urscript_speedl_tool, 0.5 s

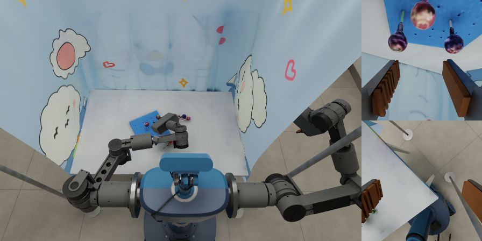R 520 847 475, -1 95 30, 71 22 -67, 68. L -116 1100 640, -45 70 55, -75 4 -66, 37. Camera 1229, 2 86 50, 100 -2 0

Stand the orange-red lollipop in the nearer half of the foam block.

speedl(in_tool([0.000, 0.000, 0.000, 0.00, 0.00, 0.00]), a=5) # right
rq_move(0) # right
speedl(in_tool([0.002, 0.002, 0.001, -0.01, 0.00, -2.09]), a=5) # left
rq_move(118) # left
